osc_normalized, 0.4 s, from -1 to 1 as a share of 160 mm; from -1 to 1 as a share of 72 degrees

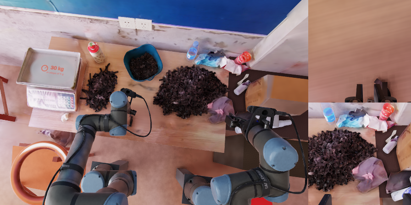R 372 -329 425, 49 -1 -87, -1 -100 0, 87. L 387 188 68, 0 0 -100, -24 -97 0, 18. Camera 210 3 1254, 21 3 -98, 13 -99 0

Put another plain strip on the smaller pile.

[0.000, 0.000, 0.000, 0.000, 0.000, 0.000, -1.00, -0.050, -0.090, -0.034, 0.000, 0.000, 0.022, 0.60]
